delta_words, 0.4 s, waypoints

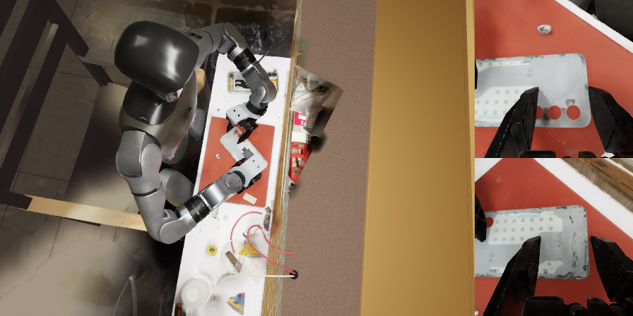R 55 1007 265, 48 71 51, 62 14 -78, 46. L -8 1008 364, -50 70 -50, -62 11 78, 45. Camera 1024, 0 96 28, 100 0 0

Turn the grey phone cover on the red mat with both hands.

R right 5 up 7 away 16 tipaway 1 ccw 10 close 1 L left 4 up 8 near 2 tipnear 1 ccw 10 close 1
